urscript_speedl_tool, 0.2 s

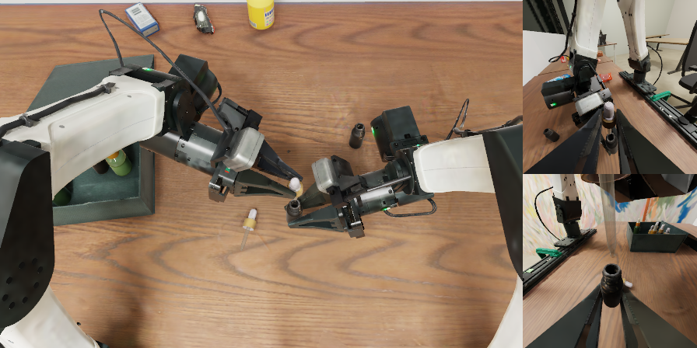R 18 623 238, -95 24 -17, -17 1 98, 22. L 9 516 237, 92 19 -36, -38 8 -92, 19. Camera 711, -5 90 44, 100 5 0

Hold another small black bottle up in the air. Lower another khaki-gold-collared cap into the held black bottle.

speedl(in_tool([0.000, 0.000, 0.000, 0.00, 0.00, 0.00]), a=5) # right
rq_move(229) # right
speedl(in_tool([-0.002, 0.001, 0.002, 0.00, 0.00, 0.00]), a=5) # left
rq_move(243) # left
